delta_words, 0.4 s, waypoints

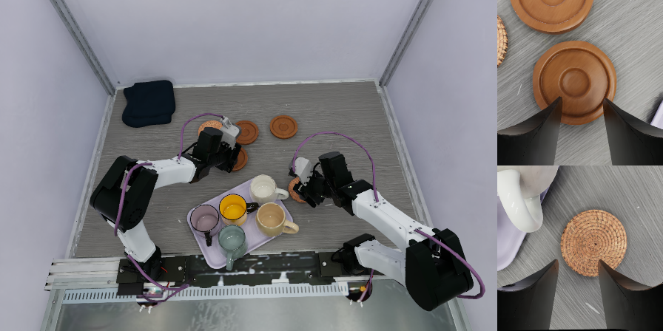R 162 891 400, -52 74 42, 53 -11 84, 43. L -84 904 538, 44 63 64, 83 -1 -56, 45. Camera 954, -2 87 49, 100 2 0

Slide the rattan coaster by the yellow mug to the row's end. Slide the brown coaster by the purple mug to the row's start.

R left 3 down 5 near 5 tipaway 1 ccw 2 close 1 L left 1 up 10 away 12 tipaway 3 ccw 3 tipright 1 close 1
